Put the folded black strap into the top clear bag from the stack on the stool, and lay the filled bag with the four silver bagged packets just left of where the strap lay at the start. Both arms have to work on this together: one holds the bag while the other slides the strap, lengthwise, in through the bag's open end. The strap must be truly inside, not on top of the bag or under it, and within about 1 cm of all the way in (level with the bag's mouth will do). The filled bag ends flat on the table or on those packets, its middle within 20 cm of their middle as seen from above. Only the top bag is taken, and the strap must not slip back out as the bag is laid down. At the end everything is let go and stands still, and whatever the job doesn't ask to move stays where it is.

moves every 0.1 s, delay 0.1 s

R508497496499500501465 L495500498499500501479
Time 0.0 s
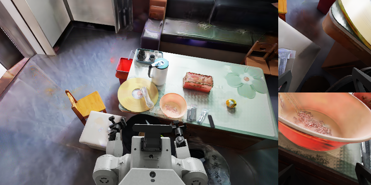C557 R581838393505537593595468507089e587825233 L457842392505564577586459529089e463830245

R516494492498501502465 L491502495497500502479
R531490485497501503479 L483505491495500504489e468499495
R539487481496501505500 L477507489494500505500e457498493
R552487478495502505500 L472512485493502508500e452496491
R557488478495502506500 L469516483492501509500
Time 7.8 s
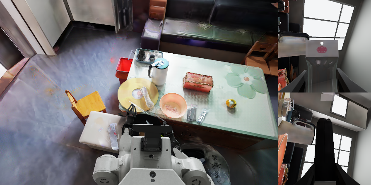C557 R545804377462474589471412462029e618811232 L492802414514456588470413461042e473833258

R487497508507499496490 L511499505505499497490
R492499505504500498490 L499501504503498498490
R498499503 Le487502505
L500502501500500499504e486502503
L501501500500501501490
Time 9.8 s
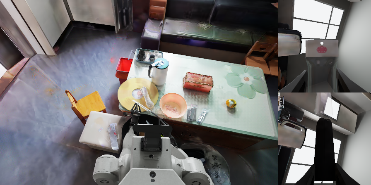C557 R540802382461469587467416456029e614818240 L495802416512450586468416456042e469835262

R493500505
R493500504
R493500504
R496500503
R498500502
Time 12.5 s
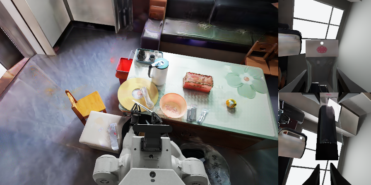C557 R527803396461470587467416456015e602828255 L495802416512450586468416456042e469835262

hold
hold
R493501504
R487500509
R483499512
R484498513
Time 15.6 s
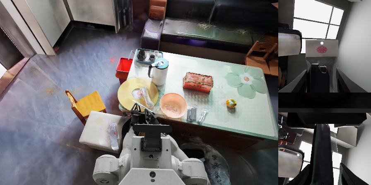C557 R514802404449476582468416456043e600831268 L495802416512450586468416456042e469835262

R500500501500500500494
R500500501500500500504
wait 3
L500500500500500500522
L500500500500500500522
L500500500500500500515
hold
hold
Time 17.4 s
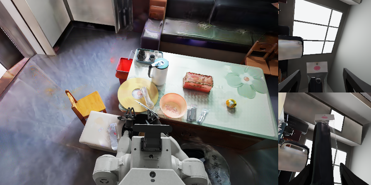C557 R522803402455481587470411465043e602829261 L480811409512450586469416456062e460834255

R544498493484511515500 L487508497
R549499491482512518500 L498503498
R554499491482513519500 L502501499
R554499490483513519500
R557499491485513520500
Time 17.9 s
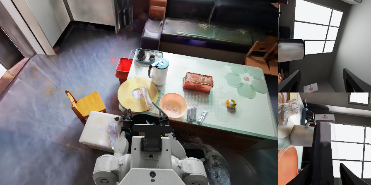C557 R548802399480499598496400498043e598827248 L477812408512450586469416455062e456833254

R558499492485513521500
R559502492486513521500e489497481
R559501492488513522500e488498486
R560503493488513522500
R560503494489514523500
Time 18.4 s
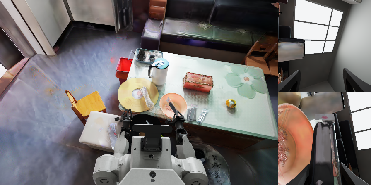C557 R580802395500519598537409518043e591827240 L477812408512450586469416456062e456833254

R558504495491513523500
R558504496492513524500
R557506497493514524500
R555506499494514524500
R552511500495513525500
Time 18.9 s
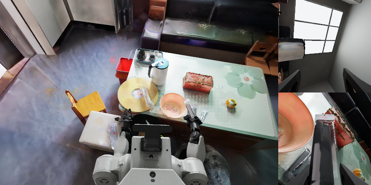C557 R610805392511536593576436515043e582830246 L477813408512450586469416456062e456833254

R552511501497514525500e488510529
R549513502497514525500e487509532
R546515502498513525500
R542515504500514526500
R538519505500514526500
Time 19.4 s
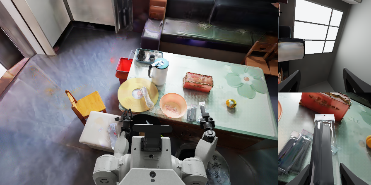C557 R636812391516545588597476494043e574835261 L477813408512450586469416456062e456833254

R537526507500516521500
R538532509500518515500
R528539510499518509500
R518542511498517505500
R506537511498512503500e478499516
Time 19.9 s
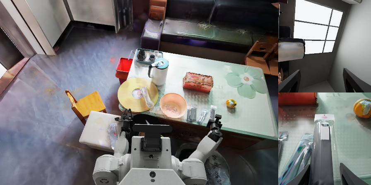C557 R654829393532551580593498464043e564836278 L477813408512450586469416456063e456833254

R501531510498509502500e485499509
R500524503499504501500
R500521498
R498517498
R499514498e507501486
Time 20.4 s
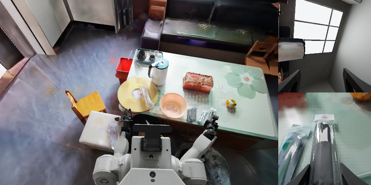C557 R654840396537552577590500457043e558836281 L477813408512450586469416456063e456833254

R500512497e512501483
R501511496
R503506497
R502505498
R501504498
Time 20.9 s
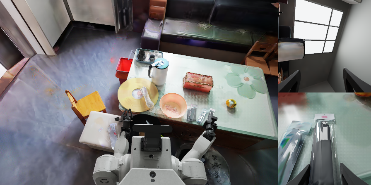C557 R654843396537551577590500457043e559836277 L477813408512450586469416456063e456833254

R501504498
R501504498
R501504498
R501505498
R501504498
R500504498
R500503499
R500502499
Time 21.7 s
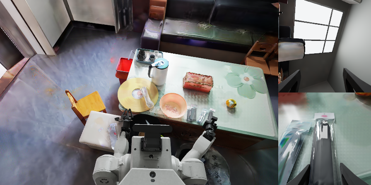C557 R654844395537552577590500457043e559836277 L477813408512450586469416456063e456833254

hold
hold
hold
R500499500500500499514
R500499500500500499514
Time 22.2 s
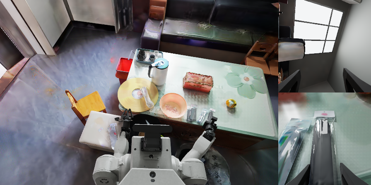C557 R654844395537553576590500457046e559836277 L477813408512450586469416456063e456833254

R500498500500500499510
R500496502
R500497502
R500497502
R500498501
R499490499
R499481498
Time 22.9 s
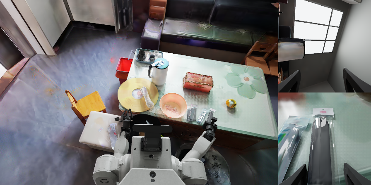C557 R654845394537554576590499456055e560836276 L477813408512450586469416456063e456833254

R497471495
R497465492e513501489
R496471491e513500486
R497480489
R500491492
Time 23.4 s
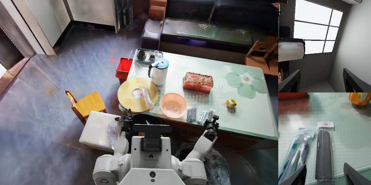C557 R652830391538552576590499457055e563836274 L477813408512450586469416456063e456833254

R499499497
hold
hold
hold
hold
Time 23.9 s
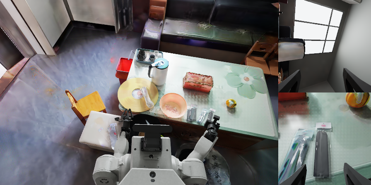C557 R652829391538552576590498457055e563836272 L477813408512450586469416456063e456833254

hold
hold
hold
hold
hold
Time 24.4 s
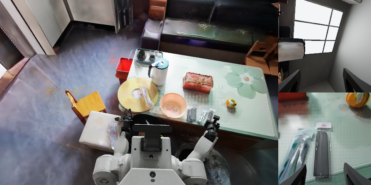C557 R652829391538552576590498457055e563836272 L477813408512450586469416456063e456833254

hold
hold
hold
hold
hold
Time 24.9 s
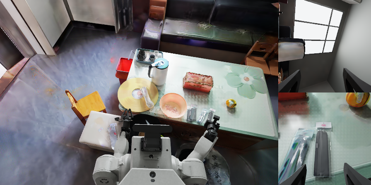C557 R652829391538552576590498457055e563836272 L477813408512450586469416456063e456833254

done
